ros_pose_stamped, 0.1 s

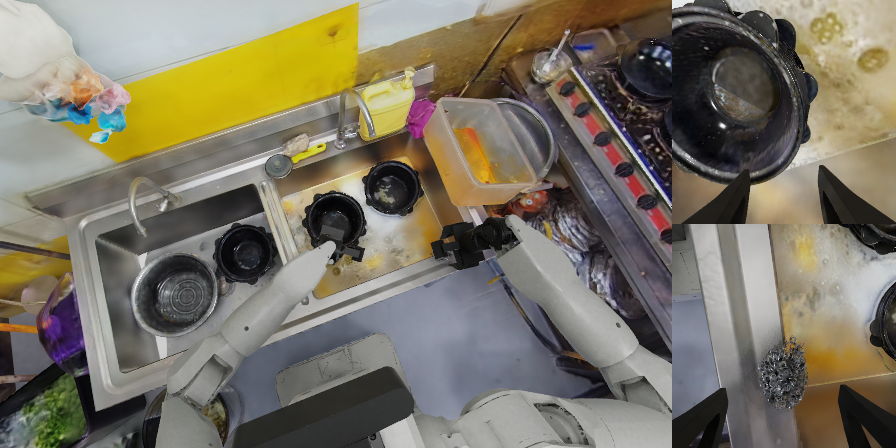R 325 -409 324, 10 28 -95, 99 -12 7, 72. L 492 -117 206, 30 -8 -95, -76 59 -29, 44. Camera 213 -40 1312, 28 -10 -95, -35 -94 0
right_pose: {position: {x: 0.3252, y: -0.4091, z: 0.3240}, orientation: {x: -0.736, y: -0.660, z: -0.134, w: 0.072}}
right_gripper: {position: 0.0720}
left_pose: {position: {x: 0.4917, y: -0.1173, z: 0.2056}, orientation: {x: -0.442, y: 0.883, z: -0.106, w: 0.117}}
left_gripper: {position: 0.0442}

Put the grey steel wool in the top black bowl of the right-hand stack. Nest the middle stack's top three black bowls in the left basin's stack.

right_pose: {position: {x: 0.3286, y: -0.4111, z: 0.2918}, orientation: {x: -0.737, y: -0.658, z: -0.138, w: 0.069}}
right_gripper: {position: 0.0641}
left_pose: {position: {x: 0.4880, y: -0.1131, z: 0.1593}, orientation: {x: -0.441, y: 0.882, z: -0.109, w: 0.125}}
left_gripper: {position: 0.0439}
